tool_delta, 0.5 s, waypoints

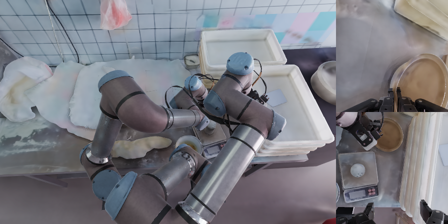R 298 701 412, 30 95 3, 93 -30 21, 74. L 249 984 617, 47 88 12, 85 -48 22, 6. Camera 1041, -1 86 50, 100 1 0

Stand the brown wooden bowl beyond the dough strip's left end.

R500500500500500500499 L499506491500500500494
